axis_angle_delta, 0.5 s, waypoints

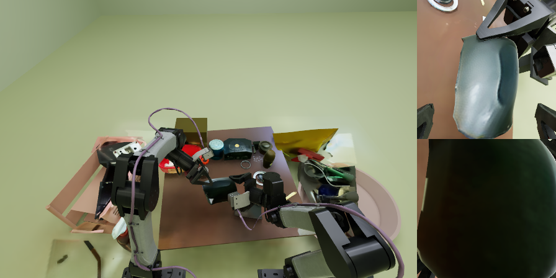R 298 -51 103, 55 73 -41, 51 10 86, 85. L 310 52 158, -22 -75 -62, -82 -20 53, 90. Camera -122 32 818, 70 2 -72, 1 -100 -1

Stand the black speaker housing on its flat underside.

right position: 0.0 -0.1 -0.1; rotation: -0.54 0.32 -0.78 0.5; gripper: 7.0
left position: -1.3 -3.6 -2.7; rotation: -0.72 0.66 -0.21 3.2
